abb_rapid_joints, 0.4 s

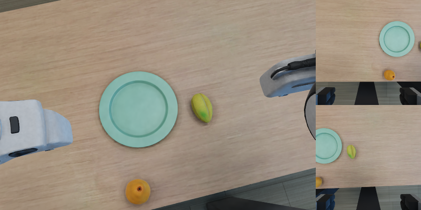R joints -1 -38 -1 -159 -1 119 46, 324 -257 421, -2 0 -100, -3 -100 0, 78. L joints 0 -38 0 -159 -1 120 45, 326 249 417, -3 -1 -100, 0 -100 1, 78. Camera 221 38 913, 25 -6 -97, -23 -97 0
T_ROB_R: MoveAbsJ [-0.8,-38.5,-0.6,-158.9,-0.6,119.1,46.1], vmax, fine, tool0;
T_ROB_R: g_MoveTo 77.6;
T_ROB_L: MoveAbsJ [-0.4,-37.7,0.1,-158.9,-0.5,119.7,45.2], vmax, fine, tool0;
T_ROB_L: g_MoveTo 77.6;

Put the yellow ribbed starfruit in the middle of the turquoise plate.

T_ROB_R: MoveAbsJ [1.1,-31.9,1.2,-160.7,0.6,127.6,47.2], vmax, fine, tool0;
